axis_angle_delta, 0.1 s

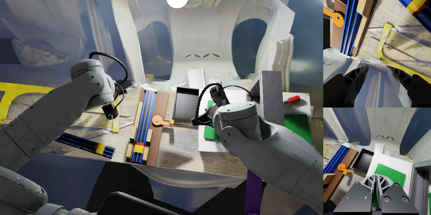R 373 -22 120, 37 22 -90, 56 -83 3, 0. L 335 276 79, 25 8 -96, -62 78 -10, 44. Camera 88 22 992, 27 10 -96, 35 -94 0

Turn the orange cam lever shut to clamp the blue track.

right position: -2.1 2.3 -0.8; rotation: 0.51 0.45 0.73 1.1
left position: -0.4 2.1 0.0; rotation: -0.23 0.11 0.97 4.1; gripper: 4.4
